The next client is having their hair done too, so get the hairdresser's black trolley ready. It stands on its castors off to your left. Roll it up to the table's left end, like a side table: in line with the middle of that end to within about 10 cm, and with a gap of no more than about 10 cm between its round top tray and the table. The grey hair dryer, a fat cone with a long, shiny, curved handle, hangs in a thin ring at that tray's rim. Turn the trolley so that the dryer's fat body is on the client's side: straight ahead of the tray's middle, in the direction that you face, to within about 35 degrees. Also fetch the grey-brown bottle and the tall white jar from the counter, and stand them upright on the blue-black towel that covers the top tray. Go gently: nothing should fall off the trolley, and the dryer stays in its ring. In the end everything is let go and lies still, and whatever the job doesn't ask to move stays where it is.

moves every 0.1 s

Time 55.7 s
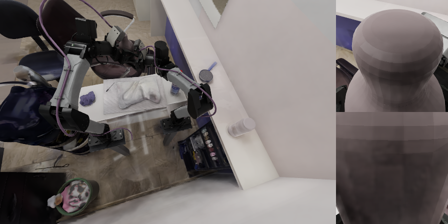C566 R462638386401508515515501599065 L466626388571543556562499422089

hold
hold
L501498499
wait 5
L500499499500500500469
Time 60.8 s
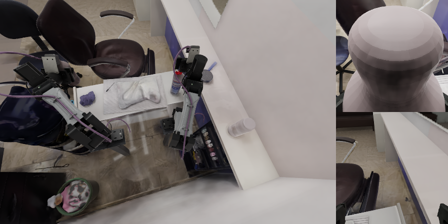C566 R544635392495525597600500505088 L384650368491543590599499511064

R550507487496527501500 L453514493501484500500
R548506486496527501500 L453516493501484500500
R548506485496527501500 L453516492501484500500
R547506482497527501500 L452515491501484500500
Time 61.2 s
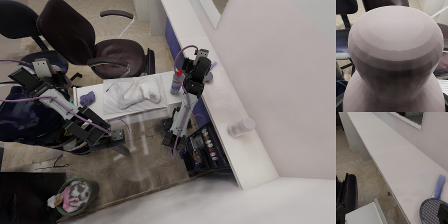C566 R558636388520528594598501479088 L371655364477544587597499526064

R547505479497527500500 L451514491501483501500
R546506476498526500500 L451514491501483501500
R544507474498526500500 L451514490501483501500
R541508471498526500500 L450513489501483501500
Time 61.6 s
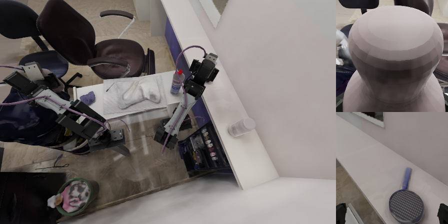C566 R571636381544527586589500455088 L358660361464545582591499541064

R538511470498525501500 L450513488501482502500
R537515468498525501500 L450513488501482502500
R536518466498524502500 L450513488502482502500
R533519465498523502500 L450513487502482502500
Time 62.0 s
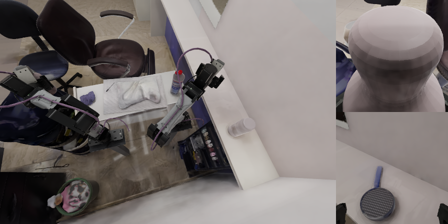C566 R582637371563527573575500434088 L345665358452545575584499555064

R531517464499522501500 L449512487502481502500
R529517464499521501500 L449510487502481503500
R528516464499521501500 L448508487502481503500
R526515465500520500500 L446504486502481504500
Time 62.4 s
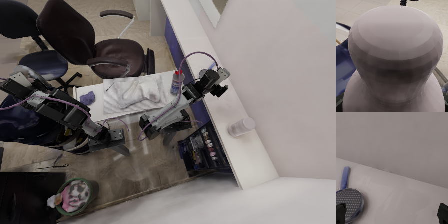C566 R591641359579527555557500418088 L334673354442548566574497567064

R525514466500519499500 L444499486502481506500
R523513464500519499500 L443495486502481507500
R522511464501519498500 L444496485502480507500
R519510463501519497500 L444498485502480506500
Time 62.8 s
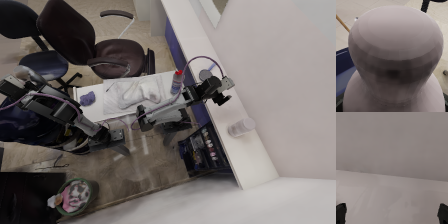C566 R598644346590527535537500407088 L320678351432549555562499578064

R517511463501519497500 L445500484502480506500
R515511461500519497500 L445501483502480506500
R514511460500519497500 L445500482502480506500
R511511458500519497500 L448503483502480506500
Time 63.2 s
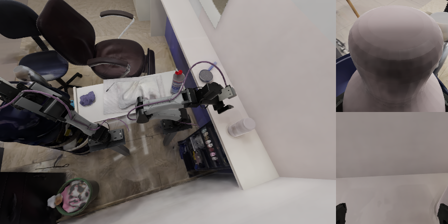C566 R602648334596525515515500401088 L307682347424549543549500587064

R509512459500519497500 L451506484502481506500
R508512459500518497500 L461511486502485506500
R507512462500517497500 L470513488502488506500
R506508472500512497500 L478506490502491506500
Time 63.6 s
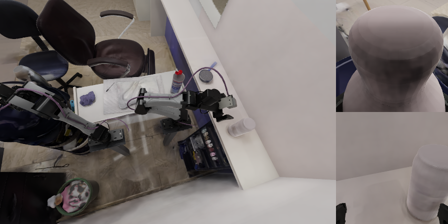C566 R604652320597524495495500400088 L299690345420549535540500592064

R505506477499510497500 L482503493502493506500
R505504479499509497500 L485502494502494506500
R505506478499509498500 L486504494502495506500
R504507480500509499500 L488508494502495505500
